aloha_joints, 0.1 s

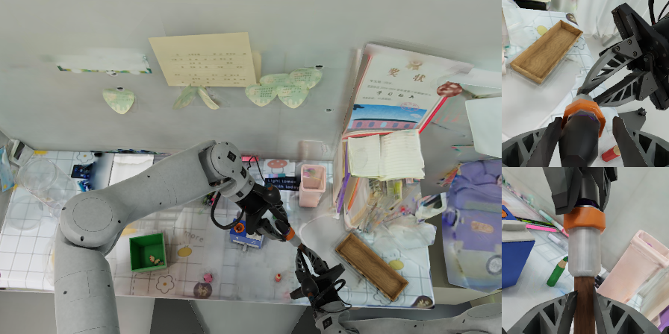R joints -27 -27 -49 -122 26 -8 -69, 336 -140 124, 91 34 -25, 42 -76 49, 15. L joints 5 -71 24 -68 -68 9 -61, 367 -96 165, -41 -65 -64, -91 30 29, 44. Camera 66 -32 1227, 41 2 -91, 4 -100 -1
[0.090, -1.242, 0.418, -1.194, -1.183, 0.164, -1.060, 0.54, -0.478, -0.473, -0.851, -2.132, 0.450, -0.138, -1.196, 0.18]

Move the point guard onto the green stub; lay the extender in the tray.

[0.102, -1.251, 0.414, -1.152, -1.190, 0.142, -1.105, 0.53, -0.478, -0.473, -0.851, -2.132, 0.450, -0.138, -1.196, 0.00]
